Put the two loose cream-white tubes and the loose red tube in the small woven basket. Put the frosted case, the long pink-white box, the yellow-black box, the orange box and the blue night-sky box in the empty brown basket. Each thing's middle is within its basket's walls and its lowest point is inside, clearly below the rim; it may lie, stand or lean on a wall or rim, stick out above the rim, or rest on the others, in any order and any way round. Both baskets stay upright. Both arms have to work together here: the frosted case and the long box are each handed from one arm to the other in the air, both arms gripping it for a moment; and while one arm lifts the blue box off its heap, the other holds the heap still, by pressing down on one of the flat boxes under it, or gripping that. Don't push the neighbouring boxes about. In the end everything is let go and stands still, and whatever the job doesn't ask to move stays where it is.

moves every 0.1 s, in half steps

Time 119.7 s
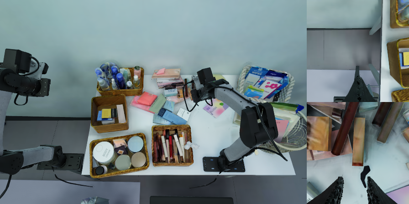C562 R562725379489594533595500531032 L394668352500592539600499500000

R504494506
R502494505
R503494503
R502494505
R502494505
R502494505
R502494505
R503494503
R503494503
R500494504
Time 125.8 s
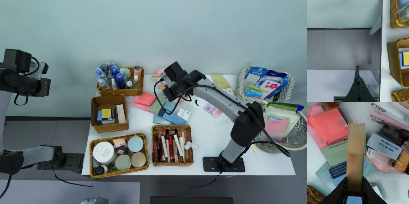C562 R523705370476593530581502559018 L394668352500592539600499500000

R336468420502408512500
R332466420503408514500
R331472418503408514500
R330484415502414512500
R331492411500420511500
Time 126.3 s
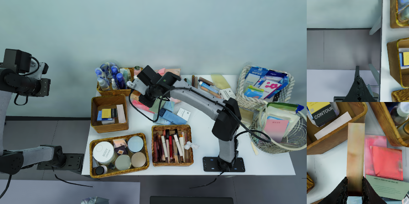C562 R490702360459590516540502591018 L394668352500592539600499500000

R336502411499428508500
R340508411497436507500
R367526420496446505500
R391544429495456502500
R435562443493470497500
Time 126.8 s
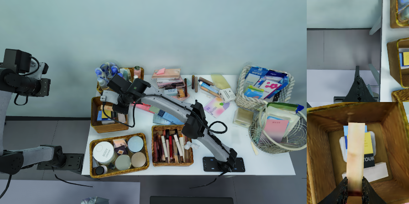C562 R457707350450587504507500600018 L394668352500592539600499500000

R457572457493480497500
R472574479497492497500
R464576497502502501500
R463556499
R471536492
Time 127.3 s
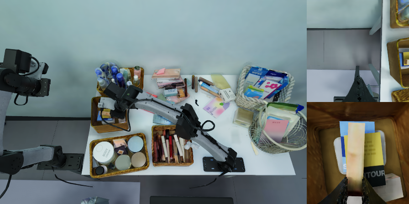C562 R452723349454589502504500600018 L394668352500592539600499500000

R484510497500502504514
R492496508499502506512
R508444501501502507508
R524390491501500507500
R544352489501502507500
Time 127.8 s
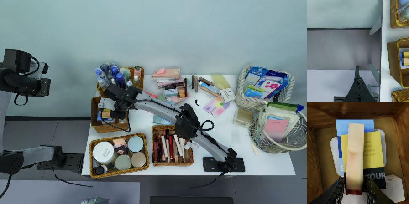C562 R452724350454589503505500600030 L394668352500592539600499500000

R559318489500502509500
R589318495502514510500
R616342498501524507500
R640386500500534504500
R631416514501540507500
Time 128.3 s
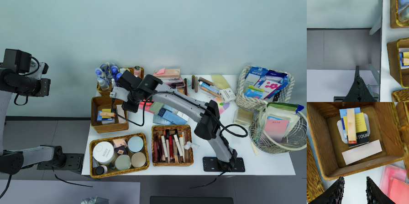C562 R473699350455589508517500598030 L394668352500592539600499500000

R632434512499542502500
R637436505497542497500
R617436501498536499500
R600438496500530500500
R563454490500518500500
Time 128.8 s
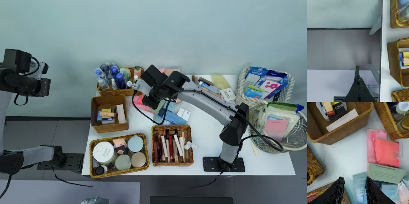C562 R496691353460590518540499592030 L394668352500592539600499500000

R536472487498510499500
R506494496497504501500
R489506506500502504500
R489504506
R489502504
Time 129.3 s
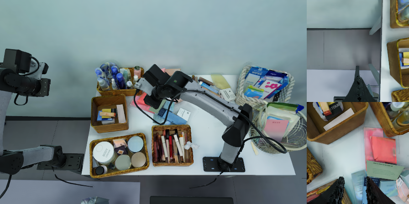C562 R497690354460590520542499591030 L394668352500592539600499500000

R492498503
R493498501
R496500500
hold
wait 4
L500500500500500500540
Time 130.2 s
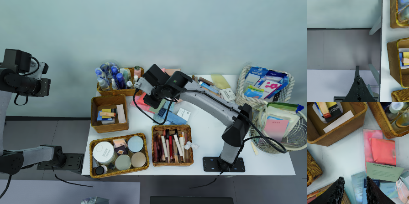C562 R496690354459589520542499591030 L394668352500592539600499500008

L500500500500500500540
L500500500500500500540
L500500500500500500521
L500500500500500500513
hold
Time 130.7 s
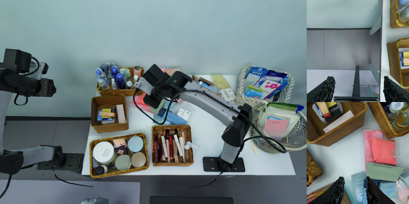C562 R496690354459589520542499591030 L394668352500592539600499500060

hold
hold
hold
hold
hold
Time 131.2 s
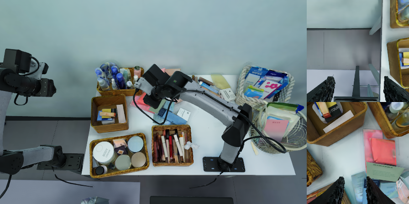C562 R496690354459589520542499591030 L394668352500592539600499500060

hold
hold
hold
hold
hold
